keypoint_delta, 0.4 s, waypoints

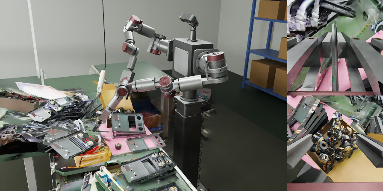R -161 703 1865, -30 86 -41, -81 0 59, 83. L -310 827 1646, -54 81 23, 25 -11 96, 10. Camera 880, 0 34 94, 100 0 0

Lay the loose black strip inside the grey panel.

R498499499500500500500500500 L496479499498501490503499508
